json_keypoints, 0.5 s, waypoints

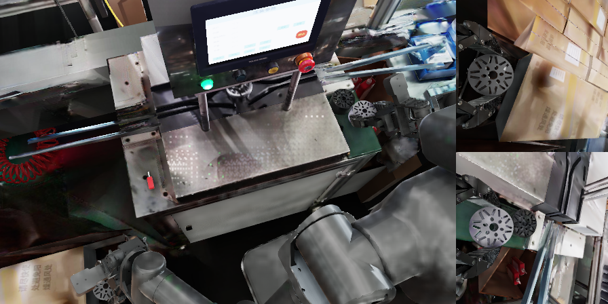R 362 -219 408, 60 8 -79, 14 -99 0, 74. L 193 712 304, -10 53 -84, 98 18 0, 75. Camera 28 394 1423, 35 -15 -93, -40 -92 0
{"right": {"points": [289.7, -228.5, 503.0, 355.8, -171.9, 408.0, 368.6, -265.3, 407.9]}, "left": {"points": [205.1, 648.6, 404.6, 240.0, 721.1, 303.6, 146.5, 703.7, 303.7]}}

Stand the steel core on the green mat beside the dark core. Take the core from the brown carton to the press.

{"right": {"points": [293.6, -227.8, 482.8, 362.4, -177.6, 389.3, 372.9, -257.2, 388.7]}, "left": {"points": [205.1, 648.7, 404.8, 232.5, 719.6, 303.7, 154.1, 705.1, 303.7]}}
